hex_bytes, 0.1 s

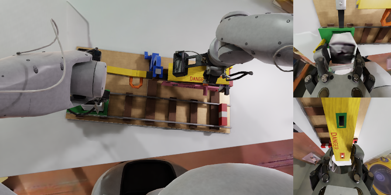R 291 703 259, 9 100 0, 7 -1 100, 57. L -68 741 177, 1 100 7, 100 0 -8, 74. Camera 868, 13 96 24, 99 -14 0

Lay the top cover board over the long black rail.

8187FC825800800800DE6800800800800800800BA0
